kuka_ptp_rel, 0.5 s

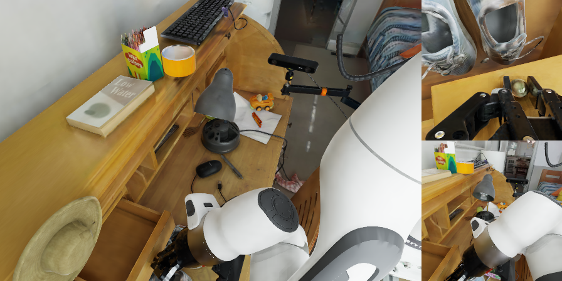R joints 41 22 0 -139 27 203 12, 517 347 194, 57 28 -77, -8 96 28, 24. Camera 341 440 776, 30 -61 -74, -90 -44 0

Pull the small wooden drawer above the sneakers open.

PTP_REL {A1 0.05, A2 -0.12, A3 0.03, A4 -0.25, A5 0.00, A6 0.13, A7 0.08}
GRIP(0.2)
